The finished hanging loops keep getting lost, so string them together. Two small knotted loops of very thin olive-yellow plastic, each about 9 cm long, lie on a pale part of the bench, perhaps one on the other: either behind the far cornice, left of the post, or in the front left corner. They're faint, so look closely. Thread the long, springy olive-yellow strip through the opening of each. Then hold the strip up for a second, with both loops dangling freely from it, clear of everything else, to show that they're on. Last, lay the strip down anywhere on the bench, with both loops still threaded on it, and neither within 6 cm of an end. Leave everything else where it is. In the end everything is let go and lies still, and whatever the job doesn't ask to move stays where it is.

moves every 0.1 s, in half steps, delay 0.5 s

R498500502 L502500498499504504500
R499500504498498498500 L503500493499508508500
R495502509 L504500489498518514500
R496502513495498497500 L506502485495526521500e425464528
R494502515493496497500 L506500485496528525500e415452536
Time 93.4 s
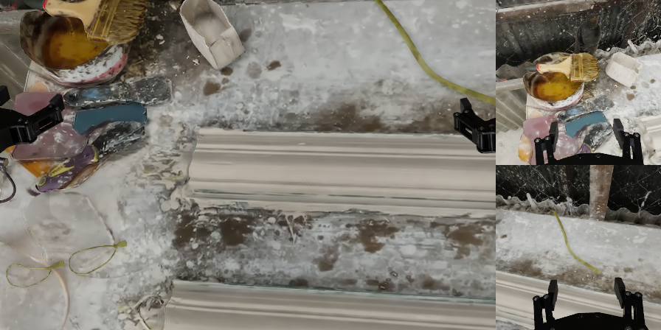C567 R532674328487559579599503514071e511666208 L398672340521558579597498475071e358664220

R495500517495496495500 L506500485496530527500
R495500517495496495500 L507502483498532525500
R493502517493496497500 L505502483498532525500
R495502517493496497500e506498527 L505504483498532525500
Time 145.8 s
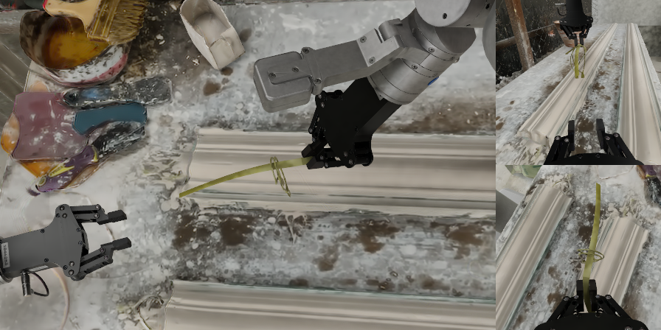C567 R481678315440577477464500593008e545589264 L423688302596512524524500403028e323620254

hold
hold
hold
hold
hold
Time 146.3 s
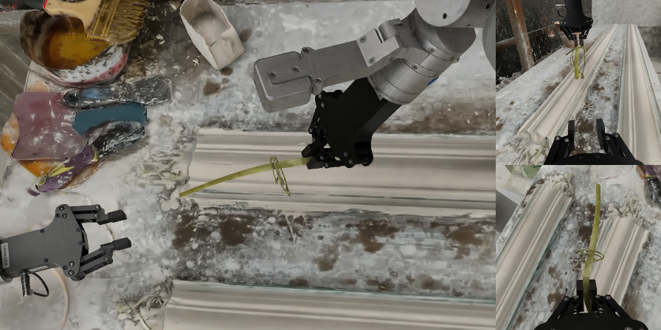C567 R481678315440577477464500593008e545589264 L424688302596511524524500403028e323620254

hold
hold
hold
hold
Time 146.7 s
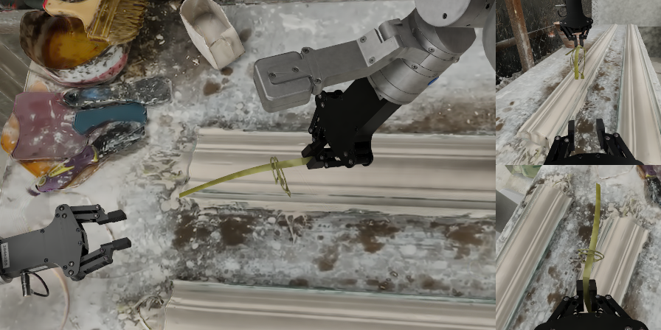C567 R481678315440577477464500593008e545589264 L424688302596511524524500403028e323620254

R507502493500502500500
R512504484500506500500
R524510470500512498500
R532512460500516498500
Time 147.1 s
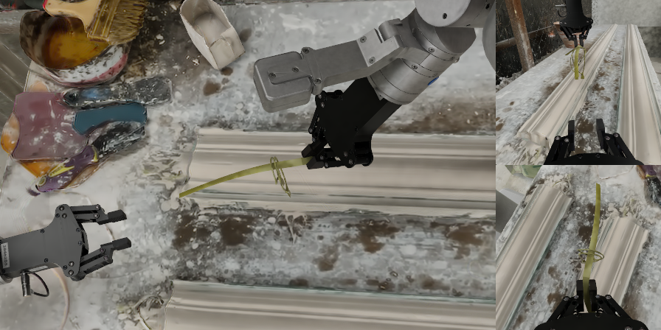C567 R481678315440577477464500593008e545589264 L424688302596511524524500403028e323620254

R539516453500520500500
R539518451502522500500e554516420
R539524451500522500500e550526417
R535528454499524504500
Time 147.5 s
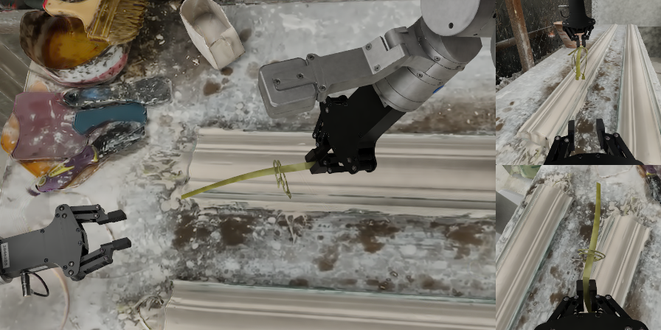C567 R482678313440577479467500594008e547588261 L424688302596511524524500403028e323620254

R533538454498526502500
R530544457498526502500
R519548465498526502500
R512554472498526502500e514528459
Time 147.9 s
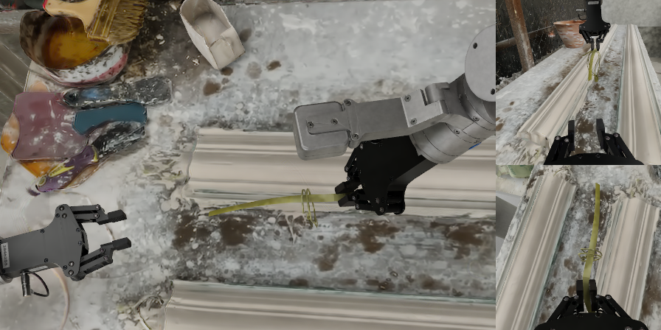C567 R490682304439578488480500598008e556589249 L424688302596511524524500403028e323620254

R493550481498518498500e505526483
R477548485495512495500
R462538492496504490500
R455530495498500486500
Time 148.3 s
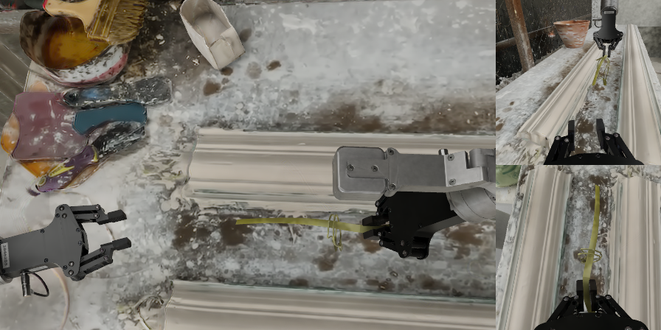C567 R496690297436577500499499600008e562593236 L424688302596511524524500403028e323620254

R453528497498498486500
R455530499498496486500
R461532498497498484500
R463532498497498484500
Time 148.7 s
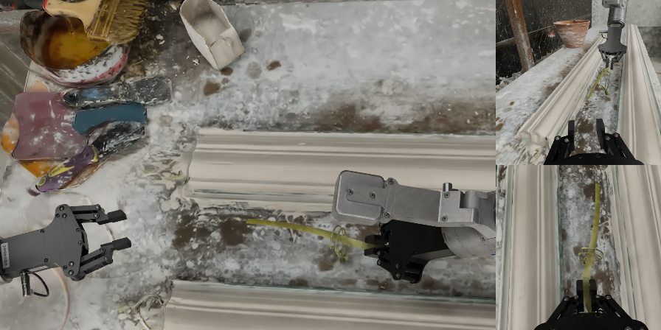C567 R494699295439579507511500599008e563597234 L424688302596511524524500403028e323620254

R475520496496498490500
R481518497496498490500e489518520
R486520500498500488500e487518520
R483522497498500490500
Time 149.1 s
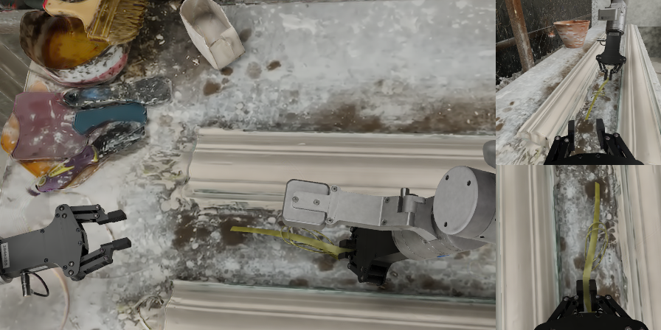C567 R487706295448585507512499599008e560598242 L424688302596511524524500403028e323620254

R489514496499498494500
R491512495499498494500
R496514499498500490500
R495514497498500490500
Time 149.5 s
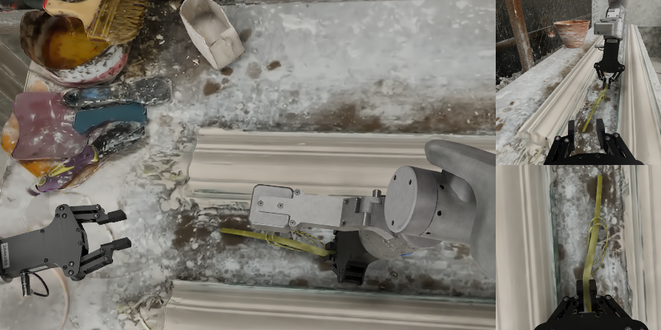C567 R482710296457590505511500599008e557600248 L424688302596511524524500403028e323620254

R494512499499500492500
R496508499
R498508500499500494500
R500510500499500492500
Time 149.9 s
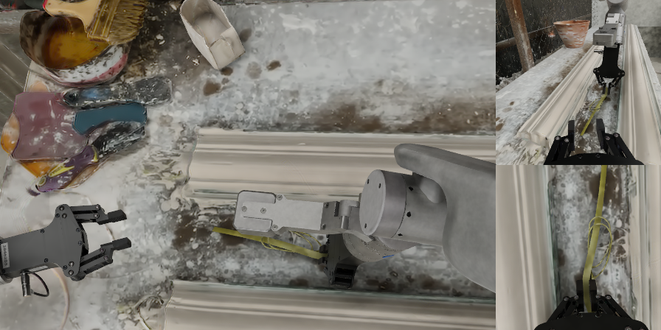C567 R481713296462592504511500599008e555602252 L424688302596511524524500403028e323620254

R496506499
hold
hold
hold
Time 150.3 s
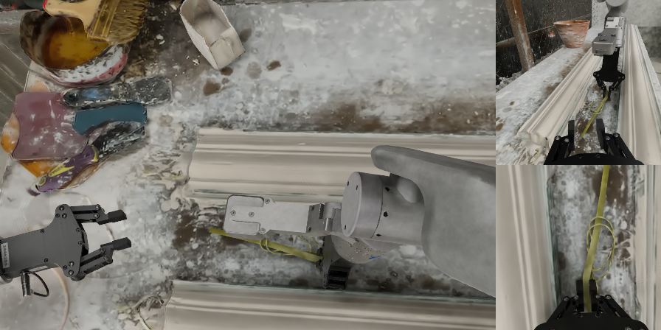C567 R480715295467594504511500599008e552603255 L424688302596511524524500403028e323620254

hold
hold
hold
hold
